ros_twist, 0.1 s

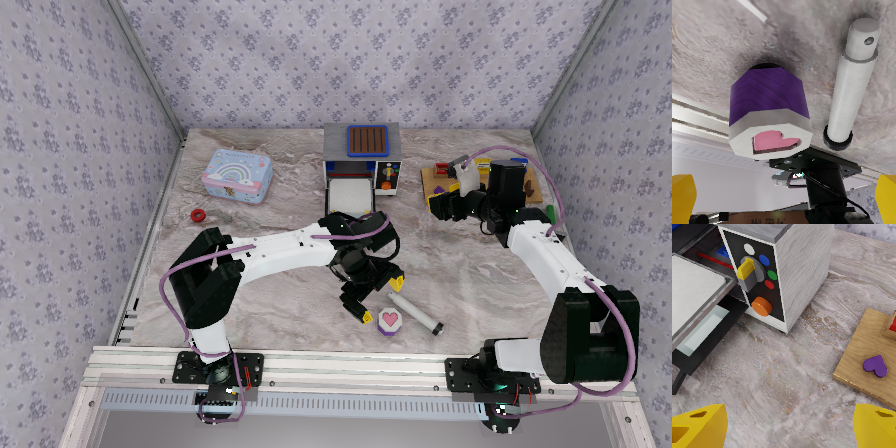R 372 -208 175, 67 48 -57, 54 -84 -8, 59. L 131 -60 100, -28 -45 -85, 72 -68 12, 83. Camera -167 13 906, 53 4 -85, 3 -100 -2

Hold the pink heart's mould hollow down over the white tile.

right_twist: {linear: {x: 0.000, y: 0.000, z: 0.000}, angular: {x: 0.00, y: 0.00, z: 0.00}}
right_gripper: {position: 0.060}
left_twist: {linear: {x: -0.027, y: -0.034, z: -0.056}, angular: {x: 0.10, y: 0.10, z: 0.21}}
left_gripper: {position: 0.084}
